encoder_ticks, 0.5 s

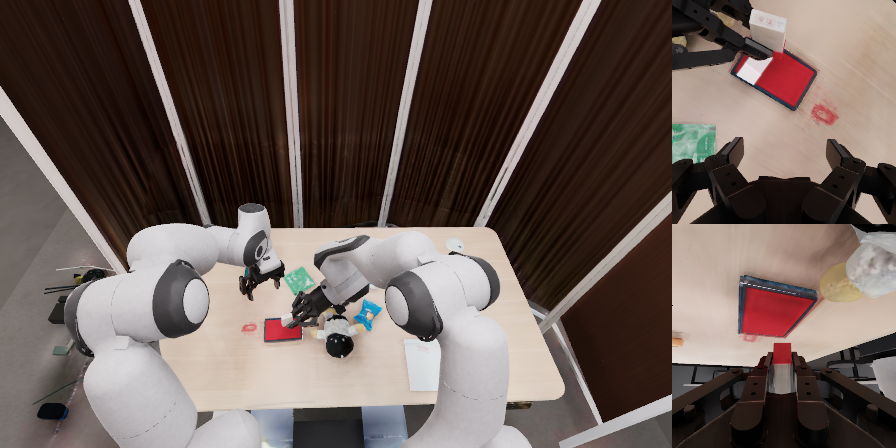R joints 6 31 18 -122 66 128 -9, 426 116 78, -31 77 -56, -93 -37 0, 17. L joints 34 23 -39 -122 16 126 85, 511 208 112, -22 -1 -97, -55 83 12, 85. Camera -105 19 1128, 67 -4 -74, -2 -100 3
2115,2405,2257,654,2800,3504,1944,17,2436,2311,1604,657,2228,3486,3021,85

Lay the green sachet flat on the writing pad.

2131,2442,2246,703,2745,3483,1959,0,2337,2335,1643,753,2312,3365,2921,85
